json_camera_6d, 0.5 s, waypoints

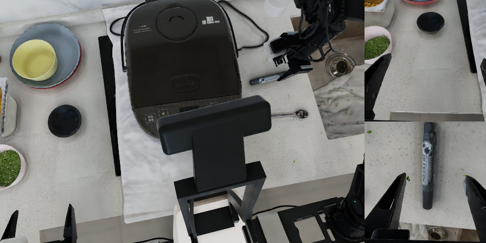R 257 -150 778, -33 32 89, -26 -94 24, 64. L -279 187 575, -15 -78 60, 99 -15 6, 101. Camera 789, 0 -24 -97
{"right": {"position": [0.257, -0.150, 0.778], "rotation": [-0.910, 0.150, -0.387, -0.257, -0.936, 0.240], "gripper": 0.064}, "left": {"position": [-0.279, 0.187, 0.575], "rotation": [-0.043, -0.605, -0.795, 0.987, -0.149, 0.060], "gripper": 0.101}}

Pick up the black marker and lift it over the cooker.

{"right": {"position": [0.252, -0.135, 0.806], "rotation": [-0.908, 0.150, -0.391, -0.257, -0.937, 0.237], "gripper": 0.055}, "left": {"position": [-0.279, 0.187, 0.575], "rotation": [-0.043, -0.605, -0.795, 0.987, -0.149, 0.060], "gripper": 0.101}}
